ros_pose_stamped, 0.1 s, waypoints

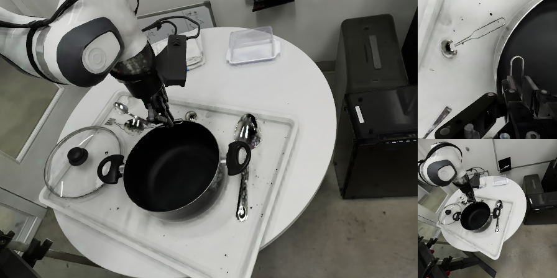R 592 -38 143, -2 0 -100, -84 -54 2, 15. Camera 358 -449 615, 38 48 -79, 48 -83 -27
pose: {position: {x: 0.5921, y: -0.0383, z: 0.1429}, orientation: {x: 0.876, y: -0.482, z: -0.010, w: 0.007}}
gripper: {position: 0.0152}

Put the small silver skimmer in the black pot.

pose: {position: {x: 0.5579, y: -0.0739, z: 0.1473}, orientation: {x: 0.887, y: -0.462, z: -0.005, w: 0.003}}
gripper: {position: 0.0002}
